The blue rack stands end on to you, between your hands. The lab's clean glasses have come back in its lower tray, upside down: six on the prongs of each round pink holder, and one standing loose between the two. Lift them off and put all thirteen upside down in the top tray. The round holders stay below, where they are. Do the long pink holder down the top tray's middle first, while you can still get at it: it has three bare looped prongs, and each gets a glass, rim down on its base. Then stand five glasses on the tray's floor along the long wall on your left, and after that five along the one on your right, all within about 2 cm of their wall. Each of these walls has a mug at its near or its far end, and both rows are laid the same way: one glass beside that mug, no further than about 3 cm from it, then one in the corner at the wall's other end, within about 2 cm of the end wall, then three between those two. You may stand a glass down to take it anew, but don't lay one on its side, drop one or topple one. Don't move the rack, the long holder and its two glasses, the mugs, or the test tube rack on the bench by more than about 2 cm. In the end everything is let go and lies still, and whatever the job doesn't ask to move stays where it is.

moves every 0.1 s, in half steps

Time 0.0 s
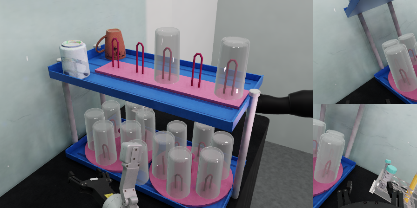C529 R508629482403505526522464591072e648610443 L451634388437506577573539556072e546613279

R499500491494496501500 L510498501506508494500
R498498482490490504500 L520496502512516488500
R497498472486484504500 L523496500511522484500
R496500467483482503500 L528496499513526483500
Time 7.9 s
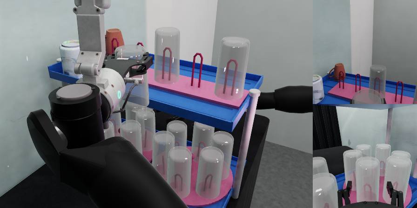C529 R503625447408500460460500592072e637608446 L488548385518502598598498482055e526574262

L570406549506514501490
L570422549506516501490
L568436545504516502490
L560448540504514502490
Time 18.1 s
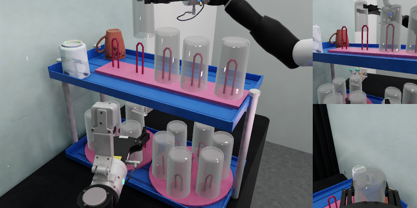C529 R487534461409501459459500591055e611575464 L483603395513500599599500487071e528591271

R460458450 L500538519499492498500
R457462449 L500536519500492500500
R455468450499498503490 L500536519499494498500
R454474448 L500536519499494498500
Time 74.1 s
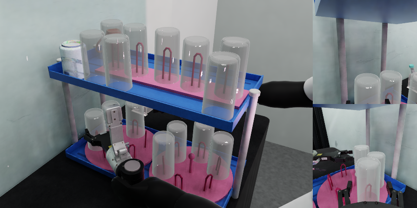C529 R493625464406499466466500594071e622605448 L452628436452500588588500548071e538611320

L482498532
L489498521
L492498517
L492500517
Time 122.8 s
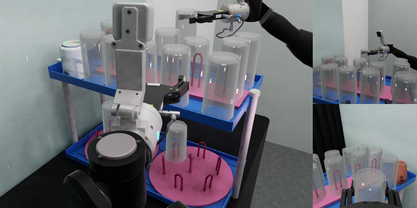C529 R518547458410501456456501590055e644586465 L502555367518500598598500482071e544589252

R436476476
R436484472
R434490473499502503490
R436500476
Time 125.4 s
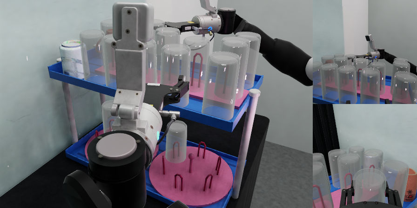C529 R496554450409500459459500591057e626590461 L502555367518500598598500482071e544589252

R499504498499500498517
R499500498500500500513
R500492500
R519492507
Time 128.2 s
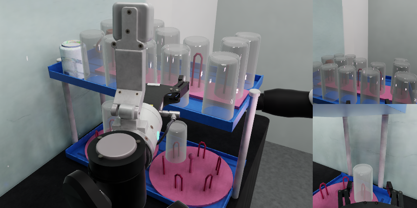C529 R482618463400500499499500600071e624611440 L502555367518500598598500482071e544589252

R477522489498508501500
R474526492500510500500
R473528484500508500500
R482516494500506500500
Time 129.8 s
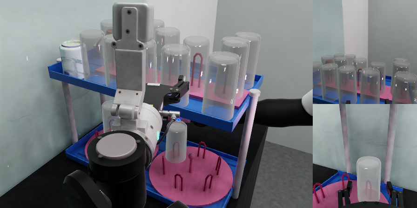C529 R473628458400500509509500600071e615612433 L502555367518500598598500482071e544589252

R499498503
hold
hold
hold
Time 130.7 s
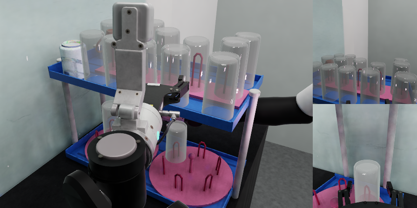C529 R467628460401500511511500599071e608610432 L502555367518500598598500482071e544589252

R464500499
R477500498
R482500497
R482502497
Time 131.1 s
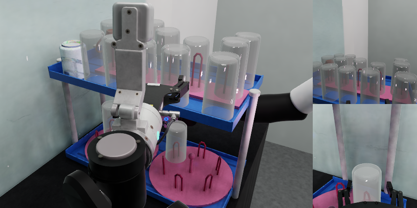C529 R462628461401500511511500599071e602606431 L502555367518500598598500482071e544589252

R481498495
R483500496
R485500495
R485500495
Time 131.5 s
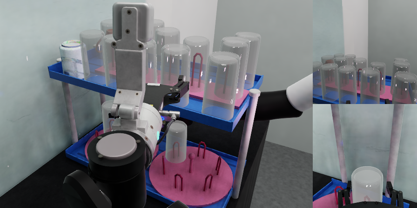C529 R459628461401500511511500599071e598603431 L502555367518500598598500482071e544589252

R486500497
R493500497e491488508
R498500497e499494510
hold
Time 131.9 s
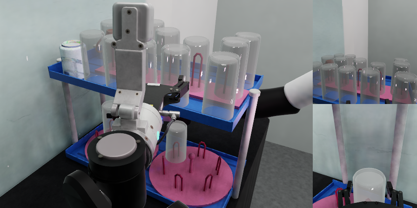C529 R457628460400500510510500600071e596602431 L502555367518500598598500482071e544589252

hold
hold
hold
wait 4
R500500500500502500472
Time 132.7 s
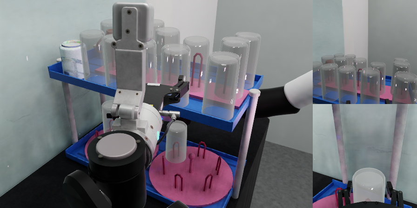C529 R457627460401500510510500599066e596601431 L502555367518500598598500482071e544589252

R500500500500502500472
R500502496500500500482
R501504497500500500487
R501504497500500500487
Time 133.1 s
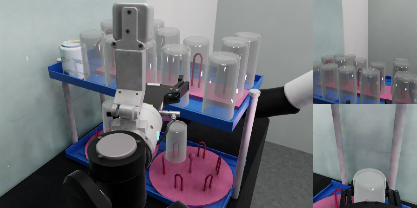C529 R457627460401500511511500599057e596601431 L502555367518500598598500482071e544589252

R501504497500500500487
hold
hold
R503486501498496504490
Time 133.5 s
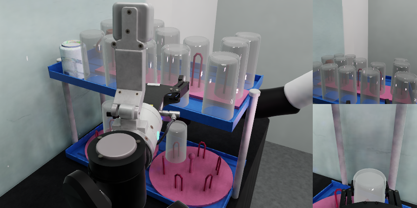C529 R457627460401499510510500599057e596602431 L502555367518500598598500482071e544589252

R506470501497494507490
R515450509495490519490
R523434514493484530490
R535436526494486525490
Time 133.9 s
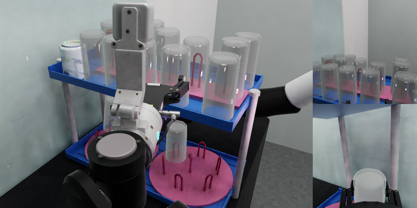C529 R461620461401487501501506600057e598602434 L502555367518500598598500482071e544589252

R542430533495488519490
R557426535499488510490
R571428539502490503490
R585424542506492499490
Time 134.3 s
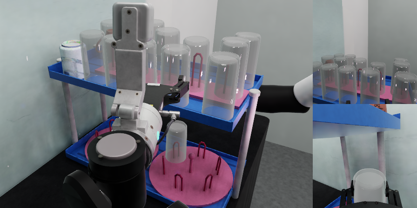C529 R474608468401484494493507599057e611605442 L502555367518500598598500482071e544589252

R586428541507492493490
R587420542509494492490
R585418539509496492490
R578408527509496492490
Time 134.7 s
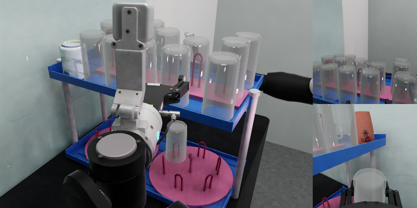C529 R491595476401493490489504599057e630603452 L502555367518500598598500482071e544589252

R573402519509496492490e577458549
R564388508509498495490e567456543
R557388498509500495490
R552384482506498499490
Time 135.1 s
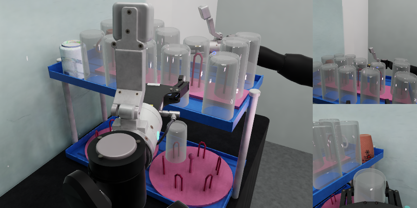C529 R503576477401500488488502599057e642595459 L502555367518500598598500482071e544589252

R549384477
R545386465504498502490
R543390455
R536410447
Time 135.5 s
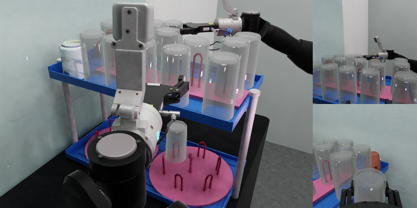C529 R512556469401502487487501599057e648590462 L502555367518500598598500482071e544589252

R530428442502498503490
R521452435
R516460434
R506476430502496503490
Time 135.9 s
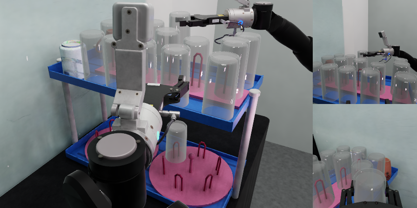C529 R515549456401502486486501599057e649591461 L502555367518500598598500482071e544589252

R503482428
R493496431
R490502438
R492500460
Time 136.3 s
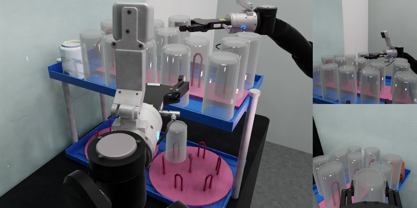C529 R514550444401502485485501599057e646594460 L502555367518500598598500482071e544589252

R491506475
R491512482
R492510484
R496508490
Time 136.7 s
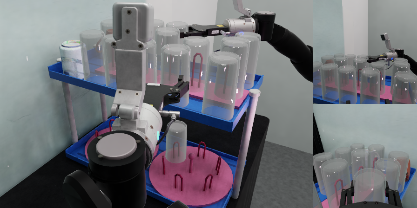C529 R512554441401502485485500599057e645596458 L502555367518500598598500482071e544589252

R501506497
R502508499
R501506497
R501506494
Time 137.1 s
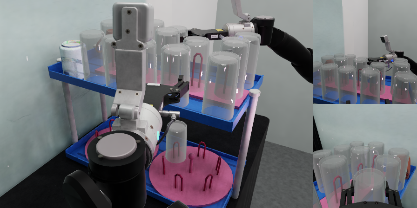C529 R512556441401501485485500599057e646597458 L502555367518500598598500482071e544589252

R502506496
R502508496
R501508497
R501506497
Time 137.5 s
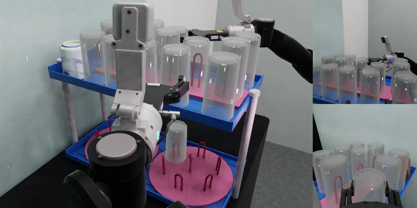C529 R512556441401499485485500599057e647597457 L502555367518500598598500482071e544589252

R501506497
R501506497
R501506497
R501506497
R501506497
R501506497
R501506497500498500516
R501506497500498500516
R500500500500498500512
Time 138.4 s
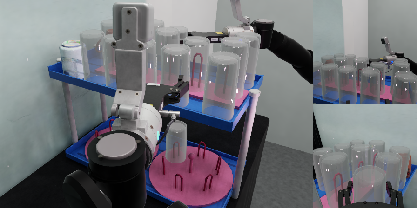C529 R512558441401501485485500599070e648597457 L502555367518500598598500482071e544589252

R500490500
R518490503
R536494506
R552506512501498502500
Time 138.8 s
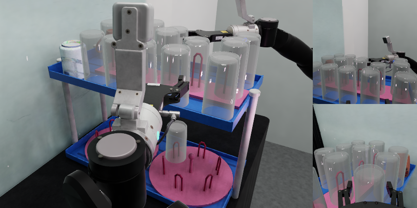C529 R517557442401500484484500599070e653595457 L502555367518500598598500482071e544589252

R560516522500496500500
R556530529500492500500
R550536532500490500500
R545548538501490497500
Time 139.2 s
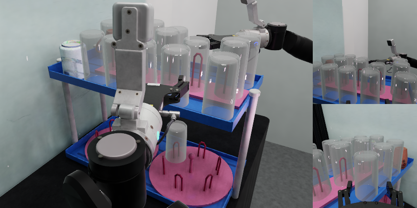C529 R528563446403500477477500597070e667591455 L502555367518500598598500482071e544589252

R539552537502488499500
R533558534500486500500
R529562532499486498500
R520566521499488498500
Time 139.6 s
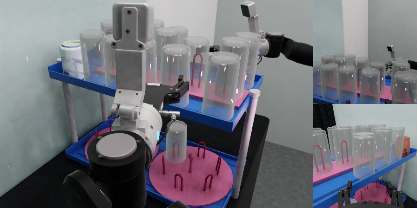C529 R535574452406500467467500594070e673590453 L502555367518500598598500482071e544589252

R515568512500488500500
R505572497500488500500
R499570491500488500500
R494564483498488501500
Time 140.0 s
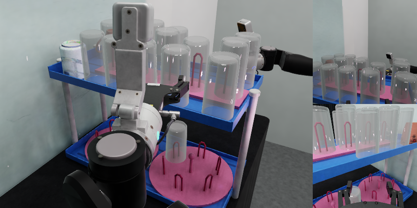C529 R536589451409501458458500591070e671592452 L502555367518500598598500482071e544589252

R490564480498490501500
R488562472498490501500
R487560471500492500500
R485558472501492502500
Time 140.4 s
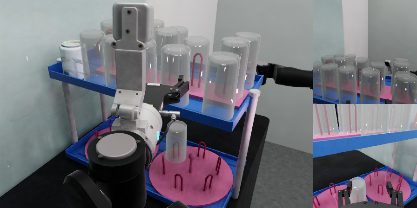C529 R533603446412501453453500588070e667598450 L502555367518500598598500482071e544589252

R484558470499490503500
R484558470498492501500
R484556470500492500500
R490532480
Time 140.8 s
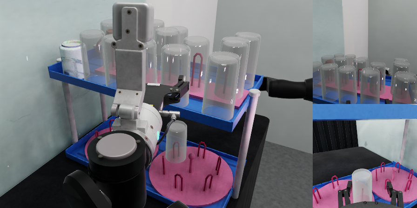C529 R530614440415501448448500585070e661603448 L502555367518500598598500482071e544589252

R491526485
R491532482499496503500
R490534480
R493520488501496502500
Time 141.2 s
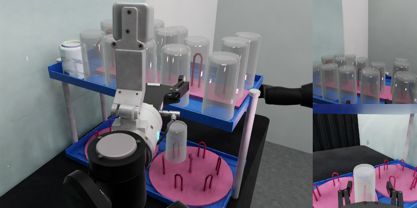C529 R529621437416500446446501584070e658605446 L502555367518500598598500482071e544589252

R495514489
R494514490
R495514489500496500500
R495512491
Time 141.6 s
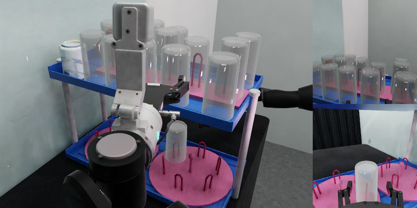C529 R528624436416501445445501584070e656607445 L502555367518500598598500482071e544589252

R496510493
R496510490
R496510490
R497506495
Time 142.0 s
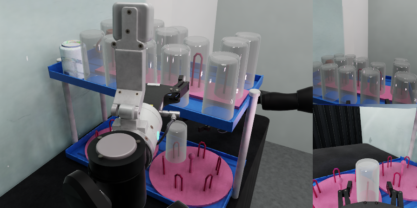C529 R527626434417501445445501583070e655607445 L502555367518500598598500482071e544589252

hold
hold
hold
hold
hold
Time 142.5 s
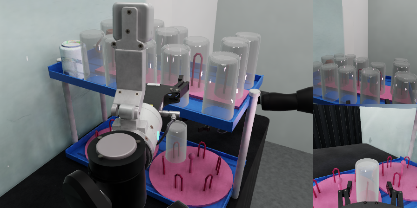C529 R527626434417500445445500583070e654608444 L502555367518500598598500482071e544589252

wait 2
R486500490
R474500481
R465498477
R465498482
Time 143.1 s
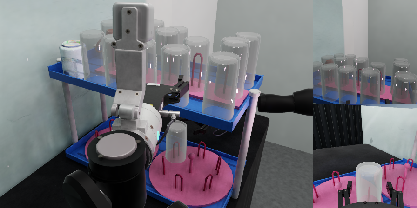C529 R522626430417500444444500583070e651609443 L502555367518500598598500482071e544589252

R469498484
R480500491
R484500493
R482502494
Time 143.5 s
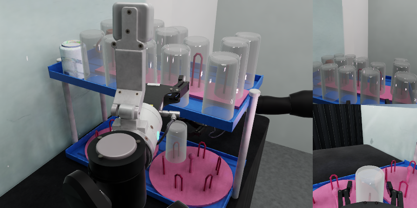C529 R518626427417500444444500583070e648610443 L502555367518500598598500482071e544589252

R482500494
R483500496
R485500495
R485500495
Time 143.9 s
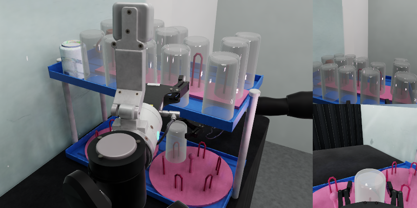C529 R516626425417500444444500583070e646611442 L502555367518500598598500482071e544589252

R486500497
R491500501
R497502502
R498502504
R498502504
R498502504
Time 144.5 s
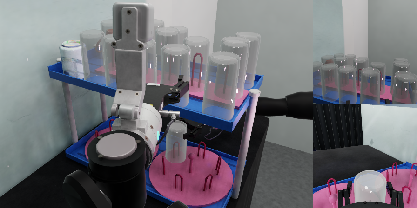C529 R514626425417500444444500583070e645611442 L502555367518500598598500482071e544589252

R498502504
hold
hold
hold
hold
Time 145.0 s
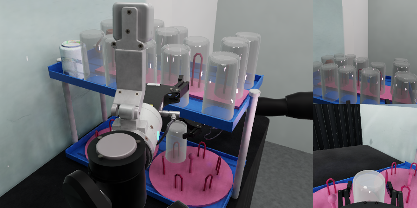C529 R514626425417500444444500583070e645611442 L502555367518500598598500482071e544589252

R500500500500498500472
R500500500500498500472
R502498499500498500482
R502498499500498500489
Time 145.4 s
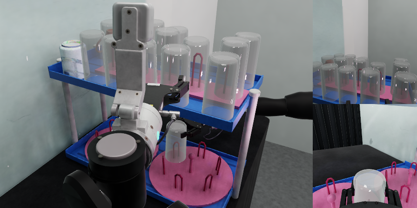C529 R514627425417500444444500583055e645611442 L502555367518500598598500482071e544589252

R502478499498498501489
R501460502498500504489
R506432510497500507490
R510420520494500506490
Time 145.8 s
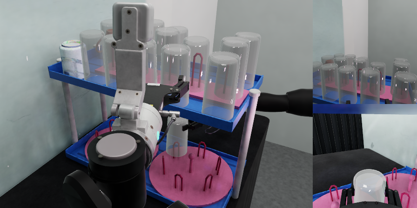C529 R515618426418497443443502582055e647610444 L502555367518500598598500482071e544589252

R520418537497500507490
R532426544
R540440553
R544450555501498502490
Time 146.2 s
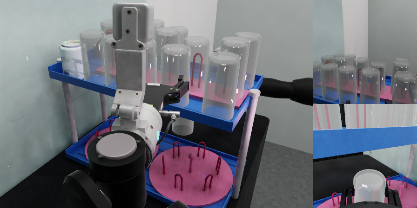C529 R521604435418495443443501582055e652605449 L502555367518500598598500482071e544589252

R543460554502498499490
R540462553
R545452557504498500490
R548446562503498498490
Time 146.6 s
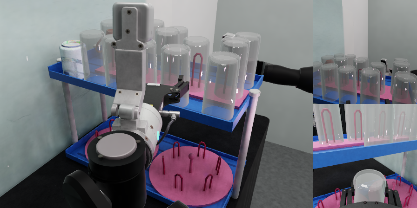C529 R530595446419497442442501581055e657598453 L502555367518500598598500482071e544589252

R543428558503498498490
R539418549506498499490
R532398532
R526386519504498500490
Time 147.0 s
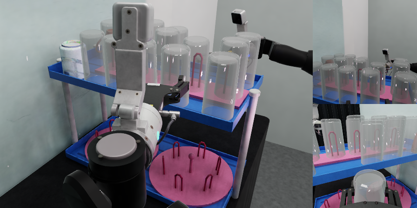C529 R538578455419500441441502581055e662589459 L502555367518500598598500482071e544589252

R518380503
R513376494
R503388482504498502490e498458523
R498398473e490464522
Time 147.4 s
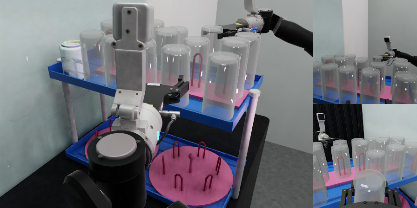C529 R540556452421501439439501579055e662582463 L502555367518500598598500482071e544589252

R491426459
R486446450501498502490
R481466439
R476478435499496503490
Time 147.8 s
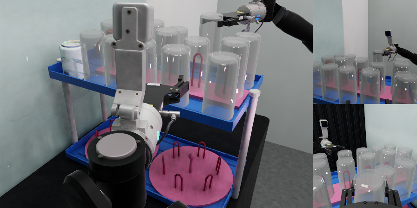C529 R536547441421501438438501579055e658581465 L502555367518500598598500482071e544589252

R478496434
R479504443
R486504462
R490512473
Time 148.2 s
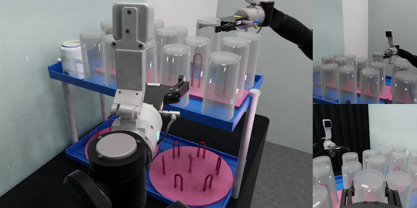C529 R533548431422500437437501578055e655584464 L502555367518500598598500482071e544589252

R490518480
R494520483
R496516493
R497516499
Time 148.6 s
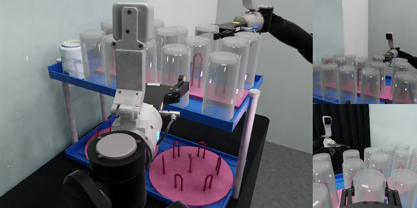C529 R532552428422500437437500578055e655586463 L502555367518500598598500482071e544589252

R498516501
R500514500
R500514500
R500512500
